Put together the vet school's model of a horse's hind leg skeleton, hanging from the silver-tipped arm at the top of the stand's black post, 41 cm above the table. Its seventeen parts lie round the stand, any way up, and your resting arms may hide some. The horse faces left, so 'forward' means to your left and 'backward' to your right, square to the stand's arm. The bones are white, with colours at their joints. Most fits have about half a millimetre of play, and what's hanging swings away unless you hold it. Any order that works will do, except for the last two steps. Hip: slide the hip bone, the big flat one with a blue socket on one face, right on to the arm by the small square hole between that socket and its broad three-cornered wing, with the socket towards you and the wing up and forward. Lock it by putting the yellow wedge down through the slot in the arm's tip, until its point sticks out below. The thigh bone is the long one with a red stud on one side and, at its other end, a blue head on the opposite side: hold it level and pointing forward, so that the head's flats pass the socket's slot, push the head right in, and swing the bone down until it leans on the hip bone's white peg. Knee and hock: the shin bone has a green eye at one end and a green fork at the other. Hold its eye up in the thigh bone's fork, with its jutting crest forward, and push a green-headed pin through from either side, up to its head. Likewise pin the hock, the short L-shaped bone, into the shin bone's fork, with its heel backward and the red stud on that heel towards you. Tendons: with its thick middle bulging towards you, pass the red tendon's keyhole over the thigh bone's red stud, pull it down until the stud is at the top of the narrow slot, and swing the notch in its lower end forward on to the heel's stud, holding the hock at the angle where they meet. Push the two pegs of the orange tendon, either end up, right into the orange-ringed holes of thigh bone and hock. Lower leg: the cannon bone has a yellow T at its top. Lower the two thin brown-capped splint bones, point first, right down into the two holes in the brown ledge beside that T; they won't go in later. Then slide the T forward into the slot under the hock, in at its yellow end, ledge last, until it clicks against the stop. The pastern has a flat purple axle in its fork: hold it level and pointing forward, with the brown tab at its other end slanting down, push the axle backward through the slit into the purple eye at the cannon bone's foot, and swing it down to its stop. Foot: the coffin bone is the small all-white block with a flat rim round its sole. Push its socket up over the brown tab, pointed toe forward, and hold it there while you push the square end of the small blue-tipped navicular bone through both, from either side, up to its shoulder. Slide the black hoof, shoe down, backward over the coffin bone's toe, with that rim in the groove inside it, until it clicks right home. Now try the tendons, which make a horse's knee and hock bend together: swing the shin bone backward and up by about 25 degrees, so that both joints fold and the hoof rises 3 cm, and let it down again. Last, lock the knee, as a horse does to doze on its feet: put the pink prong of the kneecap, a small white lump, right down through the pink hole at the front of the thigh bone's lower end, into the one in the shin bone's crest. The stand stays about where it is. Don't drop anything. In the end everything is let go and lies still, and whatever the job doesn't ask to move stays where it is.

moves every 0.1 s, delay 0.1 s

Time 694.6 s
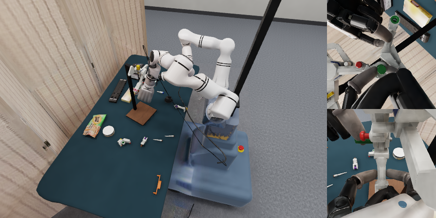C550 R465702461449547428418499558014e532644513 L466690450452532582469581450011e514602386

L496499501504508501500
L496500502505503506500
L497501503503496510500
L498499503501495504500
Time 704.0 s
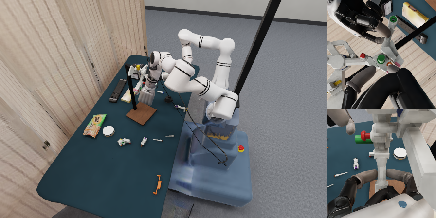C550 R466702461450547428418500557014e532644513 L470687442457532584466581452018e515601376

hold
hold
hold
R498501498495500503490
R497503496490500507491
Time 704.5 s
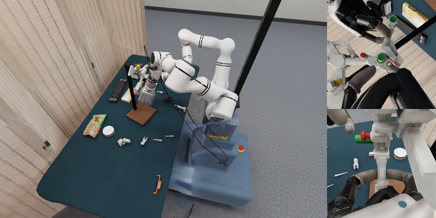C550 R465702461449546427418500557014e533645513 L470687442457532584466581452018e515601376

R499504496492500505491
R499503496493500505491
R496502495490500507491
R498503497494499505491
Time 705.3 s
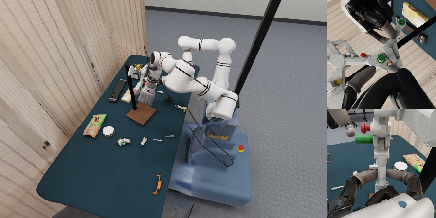C550 R464703458445527421418500557014e535655515 L470687442457532584466581452019e515601376

hold
R500500500499500500518
R500500500499500500518
R500500500500500500513
R500500500500500500505
hold
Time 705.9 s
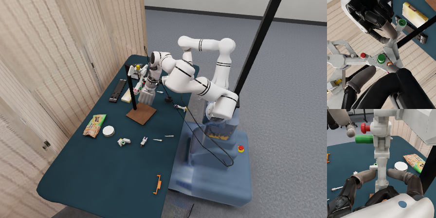C550 R464703458445527421418500557018e535655515 L470687442457532584466581452019e515601376

hold
R503498505
R506497510
R507495514
R506495512
R505496510
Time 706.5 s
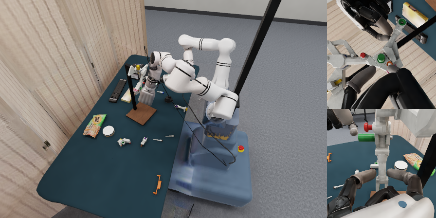C550 R467702461446527420417500556018e536654518 L470687442457532584466581452019e515601376

R504497508
R504497508
R504497507
R503497508
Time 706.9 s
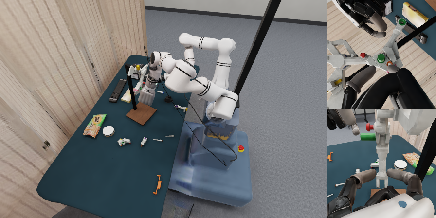C550 R468701464446527420417500556018e537652520 L470687442457532584466581452019e515601376

R503497507
R502498505
R501499502
hold
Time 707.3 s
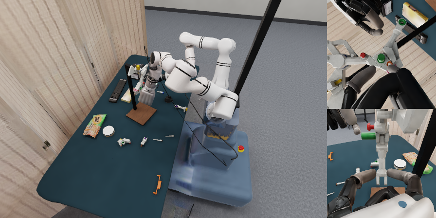C550 R470701466446527421417500556019e538652522 L470687442457532584466581452019e515601376

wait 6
R504495515503500500500 L495509489494500502500
R509490529506500501500 L491519477489501504500
R512486544509500501500 L487527464484502506505
R515485549510499501500 L486529459482502506505
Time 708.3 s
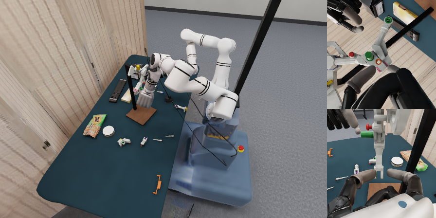C550 R472698474446531422417497556019e541646527 L467691436456539581462574445019e514602378

R515484553511499501500 L485529456480502507505
R516484552511499501500 L486528456481502508500
R516484552512499501500 L486528458481502510505
R517486552513499501500 L486529458482502510505
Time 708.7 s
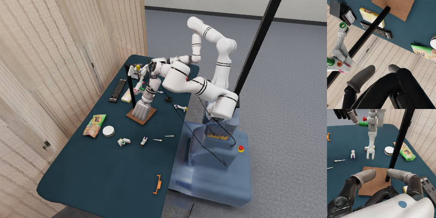C550 R478691494446541426417487554019e553631538 L461702419452553570454553429022e511606382

R518488551514498501500 L486532462482503511505
R520489551515498501500 L485535463483502512500
R523492551517498501500 L486543469484501513505
R526495549518498501500 L486549473485500514500
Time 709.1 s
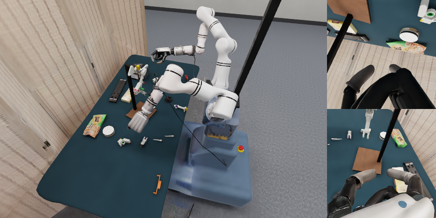C550 R486686515447554435416475548019e568618543 L454715404442558557447527420024e507617389

R530501542518498501500 L488556481487500514500
R532506537519498501500 L490560485489499514500
R536512529519498501500 L495555492491498512500
R538515524518498502500 L498549496493498510500
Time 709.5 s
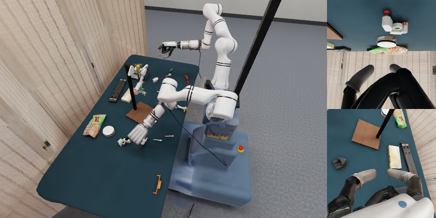C550 R498687532447568449415462537019e578615545 L448736397429553547446503416025e505644401

R542520516517498502500 L495541501496499506500
R544524513518498501500 L494537503
R546526509516498501500 L495520503
R548527507516498502500e529535510 L500507501
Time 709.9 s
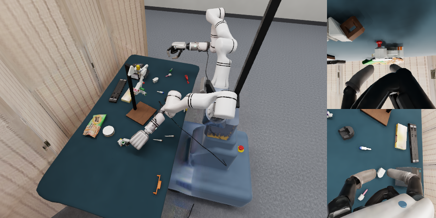C550 R515695539447579468415452523019e585623549 L446751397425550543448495415026e511665405

R539522504512499501500e526529507
R529516502508499501500
R517510501505499501500
R512508501503500500500
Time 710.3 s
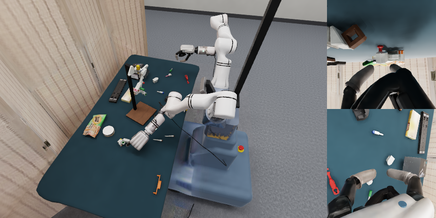C550 R529703541446582480416448513019e593633551 L446752397425550543448495415026e512667405

R505503500
R502502500
hold
hold
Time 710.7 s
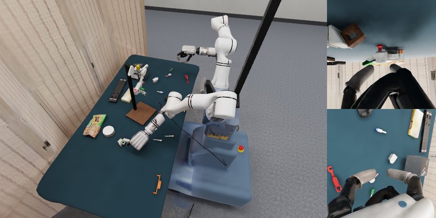C550 R531704541446582482416447512019e595635552 L446752397425550543448495415026e512668405

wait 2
L493509504
L486518508501500500500
L487518509
L491513507
L496506504501499500471
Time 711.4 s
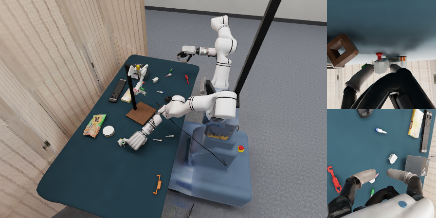C550 R531704541446582482416448512019e595636552 L441757400425550544447494415026e517675406

L500504501501499500471
L501502499501500499487
L502502499501500499487
L502502499500500499487
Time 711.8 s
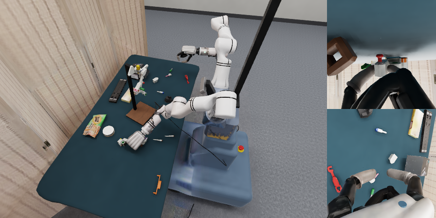C550 R531704541446582482416448512019e595636552 L440758400425549544447495415018e519677406

L501496500
L501490500
L500472500
L498456500
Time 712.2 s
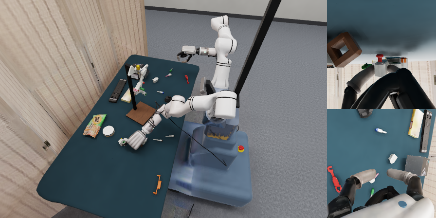C550 R531704541446582482416448512019e595636552 L441756400425550544448496415018e516673405

L494465500
L495484500
L500498500
hold
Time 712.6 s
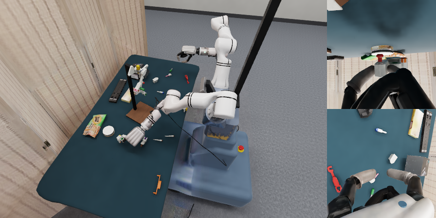C550 R531704541446582482416448512019e595636552 L441746400425550544447495415018e510663404

L499498500
L499498500
hold
hold
hold
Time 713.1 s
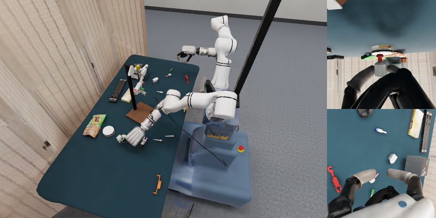C550 R531704541446582482416447512019e594635552 L440746400425550544447495415018e510662404

hold
R489499494503495499500 L496491506497504502490
R478499489505490498500 L492482512495509505490
R466496483508485498505 L488474519493513507490
R461495480510483498505 L487471521492515508490
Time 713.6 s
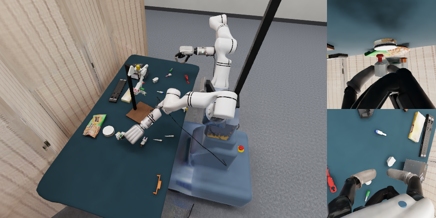C550 R526705539449584482414449502019e590633551 L439741403427549547441489420018e510661405

R458492478511483499505 L489469526493516509490
R459491477511484499505 L491470527493517509490
R457487477512484499505 L494471530494517509490
R455485477513484499505 L496472530495516509490
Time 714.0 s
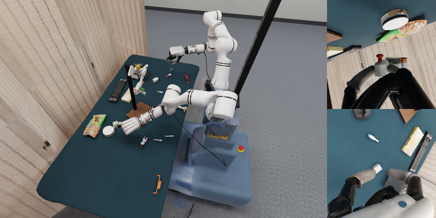C550 R510702530456588483416453475021e579625549 L435729414433545559427474437018e509657407

R453481476513485500505 L499474531495516510490
R452478475513486501505 L501475531496517510490
R452474475511489502505 L507478530497517509490
R453472475509491502505 L509480528497517509490
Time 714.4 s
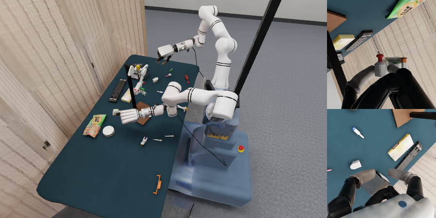C550 R491695520458590491423459451022e569615542 L435719427443540572419461456018e510655409

R455470474507493502505 L513486525498517509490
R455468473507494503505 L518491522498517509490
R458466472504495502505 L526504513498518507490
R461464471502497502500 L531513507498518505490
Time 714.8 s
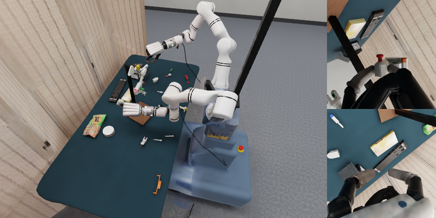C550 R473683509457590495429463440024e563608535 L441713437457534584417450477018e511657409

R463462470501498502505 L537528495498516501490
R465462468499498502505 L541536489498514498490
R468461467497499501505 L543541482498511496490
R471462464495500500500 L543540482498509495490
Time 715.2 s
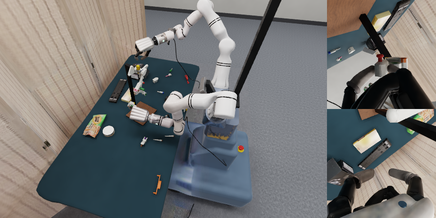C550 R459669498455589493432461438026e560603528 L455723435476534591414448497018e513668404

R474462461494501500505 L544538483499508494490
R476462459492501499505 L546535485499507494490
R481464456490501497505 L550529488500506495490e512528475
R484465455489501496500 L552524491501506495490e514526474
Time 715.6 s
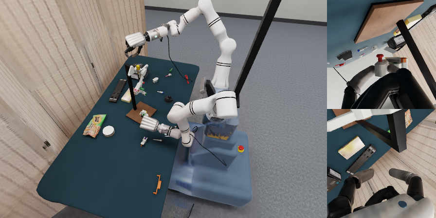C550 R448654482457589485430456444027e557599522 L474738429489537592411455508018e517680397

R489468451488500494505 L553508495503505498490
R493470448487500493505 L554496499502504502490
R500477446487500490505 L540475502501501510490
R505482445486500487500 L523455499502498515490e511509425
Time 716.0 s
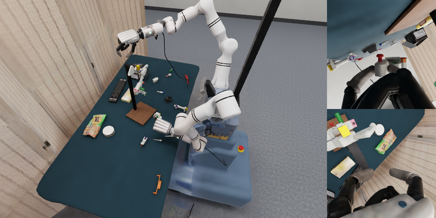C550 R444641463465588468425453453029e554597515 L494740429496538592412454515018e522689385

R513493447490499486505 L508446494500495519490e511504440
R519502449492498485505 L501446491499494520490
R527514453495497483505e489514506 L496454490498494517490
R531522458498496482500e486517507 L494461490495495516490
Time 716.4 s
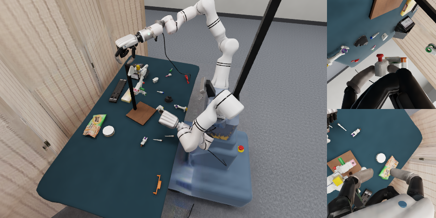C550 R450639441484587454417463459030e551597510 L498721427481538590426434513018e526691365

R536529469501496482505 L494464488493494516490
R541533472503496481505 L494466487492494515490
R543535480508494485500 L495468487492494514490
R544537486510493486500 L495469487492494514490e503494483
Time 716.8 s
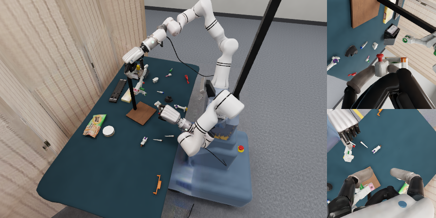C550 R465651430508590458413485453031e548600511 L495707422465542583442420516018e526688358

R540533494510494489500 L496471487491493514490e504494482
R536527497509494491500 L496473487490493514490
R520514499506497496500 L497474488490493513490
R506503499 L498475488489493513490e507493480
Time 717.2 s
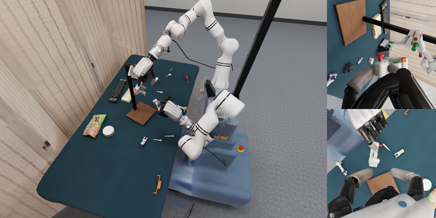C550 R479664427524593471416504446032e547600509 L494695417447545572457413523018e527686352

L499476488489493512490e512493475
L498479487488492512490
L499483490491494509490
L500488493493496507490e513495482
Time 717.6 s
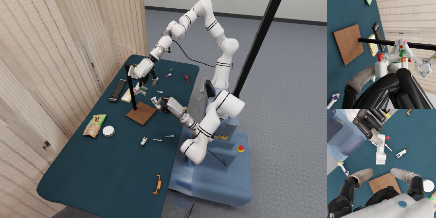C550 R480664427524593472416505445032e547600509 L493686412432545558470411533018e529683345

L500492496495498504490e518497481
L499496496496498503490
L500498498
hold
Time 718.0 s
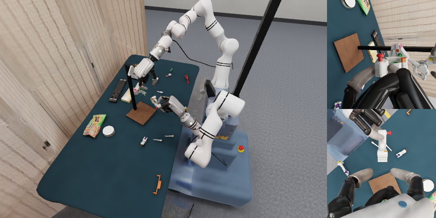C550 R480664427524593472416505445032e548599509 L493683410428544554474411538018e533682340

hold
hold
R514503495
R529506491499499500500
R531506490
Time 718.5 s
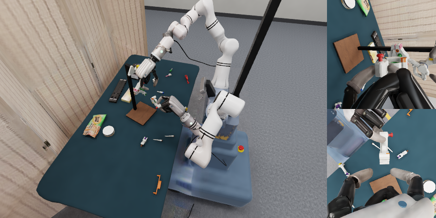C550 R484665426525592471416506446032e549598508 L493683410428544553474411538018e533682340

R501509497
R476512501500498502500
R474513503
R492518497
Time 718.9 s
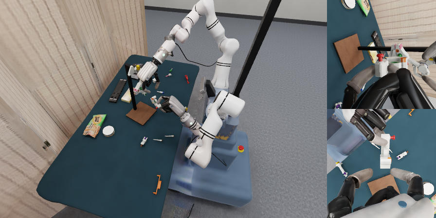C550 R484668425523593472418503444032e549597507 L493683410428544553474411538018e533682340

R504521493
R507520494
R504515494
R503513495
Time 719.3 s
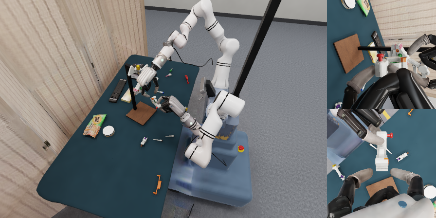C550 R483675423524592470417504445032e547598504 L493683410428544553474411538018e533682340

R504513496
R504510497
R503508497
R503508497
